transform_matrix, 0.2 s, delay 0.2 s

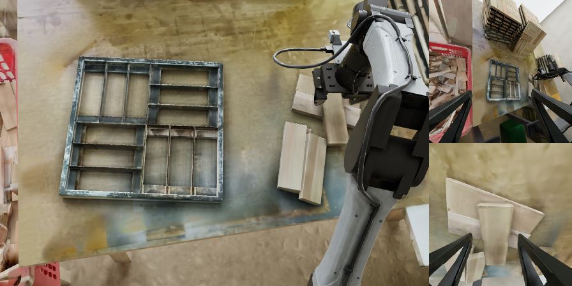R 439 -335 39, -2 0 -100, 2 -100 0, 75. L 279 309 353, 70 -35 -62, 1 -87 50, 98. Camera -2 4 852, 38 -9 -92, -3 -100 8
right matrix: 1.000 0.020 -0.024 0.439 0.021 -1.000 0.004 -0.335 -0.024 -0.004 -1.000 0.039; gripper: 0.075
left matrix: 0.710 0.010 0.704 0.279 0.355 -0.868 -0.347 0.309 0.608 0.496 -0.620 0.353; gripper: 0.098

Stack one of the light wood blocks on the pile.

right matrix: 1.000 0.014 -0.019 0.443 0.014 -1.000 0.009 -0.336 -0.019 -0.009 -1.000 0.029; gripper: 0.074
left matrix: 0.709 0.007 0.705 0.279 0.354 -0.868 -0.348 0.309 0.609 0.497 -0.618 0.353
